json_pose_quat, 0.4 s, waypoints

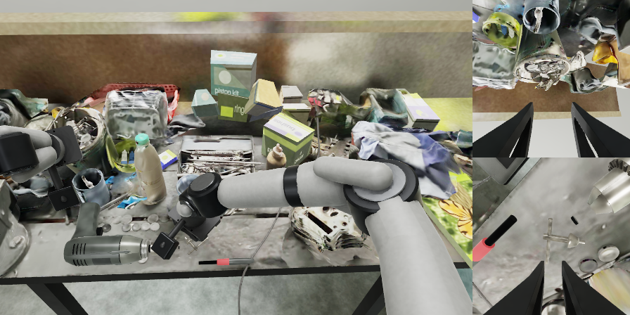R 402 102 37, 8 -6 -100, 65 76 1, 18. L 469 379 257, 67 30 -68, -41 91 0, 39. Camera -28 38 743, 70 -3 -72, -3 -100 1
{"right": {"position": [0.402, 0.102, 0.037], "rotation": [0.047, 0.343, 0.938, -0.013], "gripper": 0.018}, "left": {"position": [0.469, 0.379, 0.257], "rotation": [0.389, -0.191, 0.897, 0.082], "gripper": 0.039}}

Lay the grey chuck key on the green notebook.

{"right": {"position": [0.400, 0.098, 0.011], "rotation": [0.044, 0.345, 0.937, -0.015], "gripper": 0.019}, "left": {"position": [0.469, 0.379, 0.256], "rotation": [0.389, -0.191, 0.898, 0.082], "gripper": 0.041}}
